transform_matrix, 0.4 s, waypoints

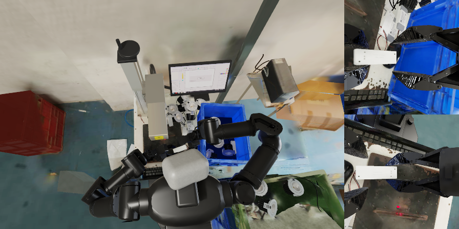R 279 -43 133, -8 36 -93, 97 24 0, 58. L 265 11 102, 19 -74 -64, -97 -24 0, 28. Camera 60 35 1281, 37 -2 -93, -9 -100 -2
right matrix: -0.221 0.972 -0.084 0.279 0.902 0.237 0.360 -0.043 0.370 0.004 -0.929 0.133; gripper: 0.058
left matrix: 0.152 -0.971 0.187 0.265 -0.622 -0.241 -0.745 0.011 0.768 -0.003 -0.641 0.102; gripper: 0.028

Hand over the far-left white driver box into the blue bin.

right matrix: -0.221 0.971 -0.090 0.275 0.903 0.239 0.358 -0.032 0.369 -0.002 -0.929 0.102; gripper: 0.054
left matrix: 0.152 -0.971 0.187 0.265 -0.621 -0.241 -0.746 0.011 0.769 -0.003 -0.640 0.102; gripper: 0.012
